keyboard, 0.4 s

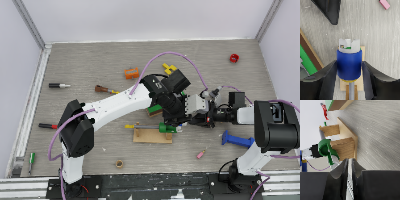R 167 906 434, -89 37 26, 38 92 -2, 6. L 95 814 396, 53 85 -2, -7 2 -100, 40. Camera 959, -1 86 51, 100 1 0

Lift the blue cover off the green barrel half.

R> d21 f1 w29 i2 q3 l15 z43 L> a41 w33 q6 j1 x11
